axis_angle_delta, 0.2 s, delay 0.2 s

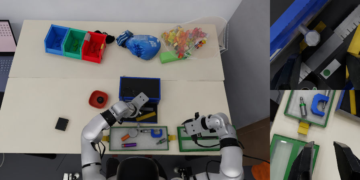R 250 -205 142, 0 57 -82, 93 31 22, 24. L 349 1 56, 30 -31 -90, -72 -69 0, 50. Camera 63 20 1018, 37 0 -93, 3 -100 2

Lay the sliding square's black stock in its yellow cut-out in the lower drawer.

right position: 0.0 0.0 0.0; gripper: 2.4
left position: 0.3 0.2 0.1; rotation: 0.80 -0.59 0.12 1.3; gripper: 0.7
